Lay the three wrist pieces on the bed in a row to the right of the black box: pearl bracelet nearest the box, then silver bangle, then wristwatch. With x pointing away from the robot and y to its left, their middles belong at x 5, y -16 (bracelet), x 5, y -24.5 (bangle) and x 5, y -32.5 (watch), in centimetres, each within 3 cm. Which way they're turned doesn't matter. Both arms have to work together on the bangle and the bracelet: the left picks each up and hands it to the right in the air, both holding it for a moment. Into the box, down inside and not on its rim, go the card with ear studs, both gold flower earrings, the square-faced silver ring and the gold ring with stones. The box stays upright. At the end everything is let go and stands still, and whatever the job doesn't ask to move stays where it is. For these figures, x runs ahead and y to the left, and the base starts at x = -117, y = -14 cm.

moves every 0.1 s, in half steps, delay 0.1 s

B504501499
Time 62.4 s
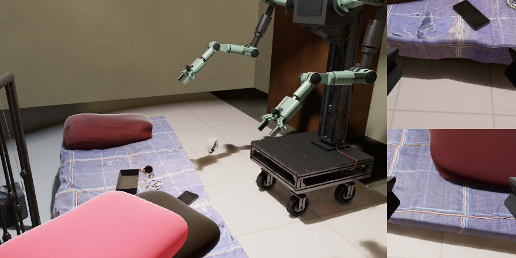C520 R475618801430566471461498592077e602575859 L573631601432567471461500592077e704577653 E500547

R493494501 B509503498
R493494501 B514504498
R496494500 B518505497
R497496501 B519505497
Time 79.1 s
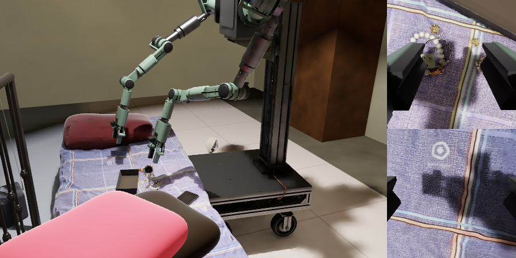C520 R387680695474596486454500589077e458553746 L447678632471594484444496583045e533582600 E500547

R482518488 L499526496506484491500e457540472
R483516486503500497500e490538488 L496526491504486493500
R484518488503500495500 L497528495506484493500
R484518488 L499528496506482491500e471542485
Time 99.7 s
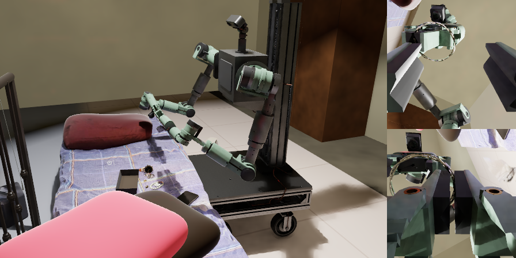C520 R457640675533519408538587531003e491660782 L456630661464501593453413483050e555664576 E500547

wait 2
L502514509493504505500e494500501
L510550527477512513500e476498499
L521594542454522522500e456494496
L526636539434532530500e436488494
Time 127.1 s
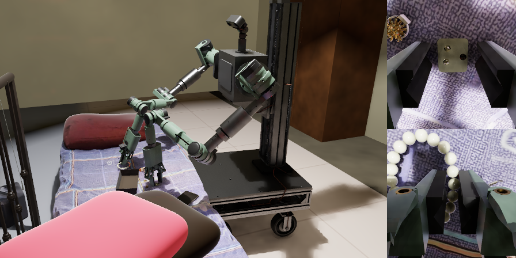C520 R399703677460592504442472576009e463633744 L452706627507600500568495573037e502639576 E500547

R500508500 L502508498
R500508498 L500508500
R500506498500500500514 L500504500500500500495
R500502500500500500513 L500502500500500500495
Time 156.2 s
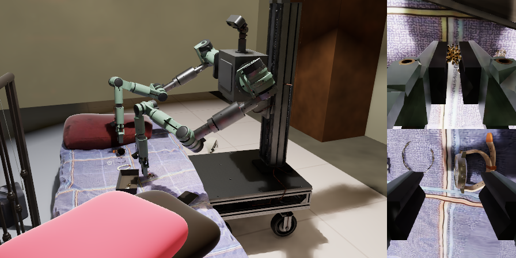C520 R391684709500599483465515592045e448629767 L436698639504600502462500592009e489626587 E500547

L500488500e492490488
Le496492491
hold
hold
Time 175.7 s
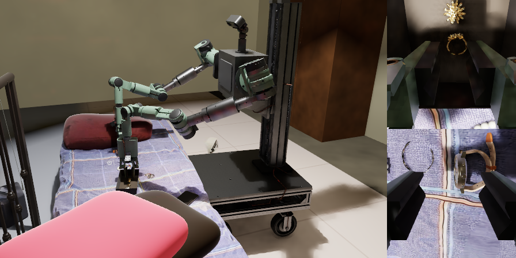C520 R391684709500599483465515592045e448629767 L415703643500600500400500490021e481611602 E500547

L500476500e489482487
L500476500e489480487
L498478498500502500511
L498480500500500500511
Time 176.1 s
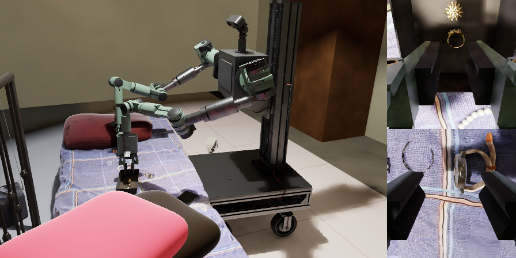C520 R391684709500599483465515592045e448629767 L415697643500600500400500491024e479609599 E500547

L500482500500500500509
L500484500
L504482501500500500530
L506478501500500500529
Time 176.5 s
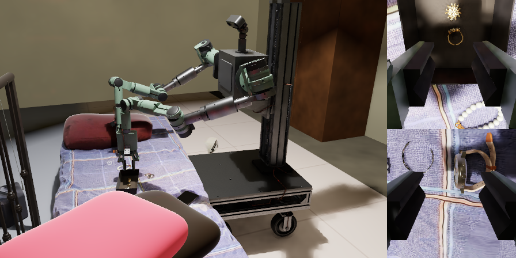C520 R391684709500599483465515592045e448629767 L416694643500600500400500491035e478607598 E500547

L508478502500500500520e493484486
L507478504500500500505e493484486
L506478501
L507478504
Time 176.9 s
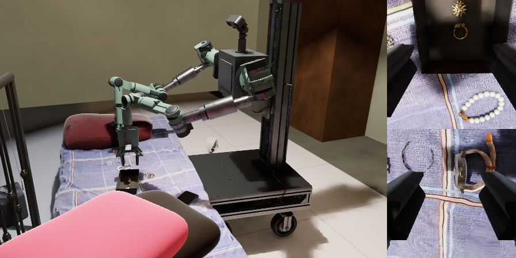C520 R391684709500599483465515592045e448629767 L417689644500600500400500491059e477605595 E500547

L507478504
L508478502
L504488501
hold
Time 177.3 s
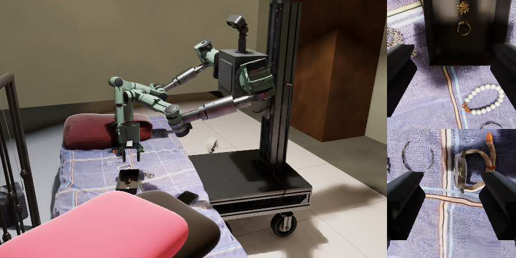C520 R391684709500599483465515592045e448629767 L419685644500600500400500491059e477604593 E500547

hold
hold
hold
hold
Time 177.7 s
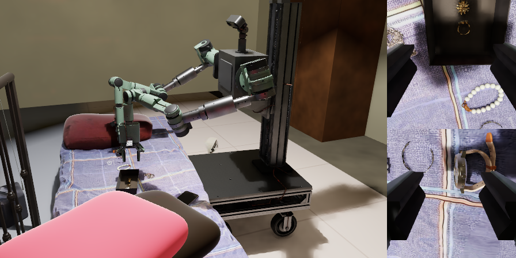C520 R391684709500599483465515592045e448629767 L419684644500600500400500491059e476604593 E500547

hold
hold
hold
hold
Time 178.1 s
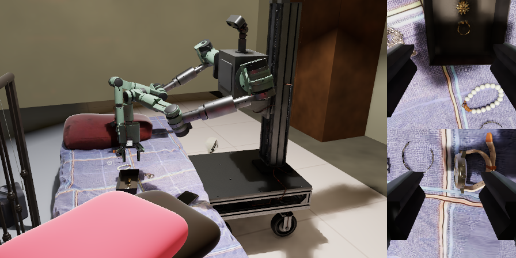C520 R391684709500599483465515592045e448629767 L419684644500600500400500491059e476604593 E500547

hold
hold
hold
hold
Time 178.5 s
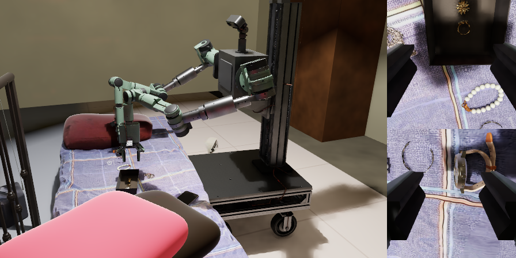C520 R391684709500599483465515592045e448629767 L419684644500600500400500491059e476604593 E500547

done
